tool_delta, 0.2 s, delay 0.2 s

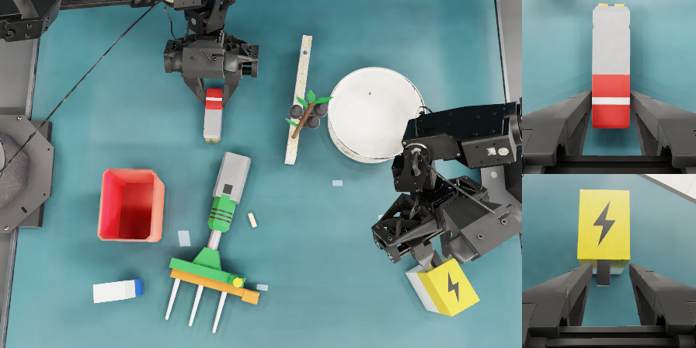R 250 663 17, 33 70 -63, -88 -2 -48, 30. L -83 766 297, -5 84 -54, -100 -3 5, 28. Camera 791, 0 98 20, 100 0 0

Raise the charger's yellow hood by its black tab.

R493493505500500502499 L500500500500500500488
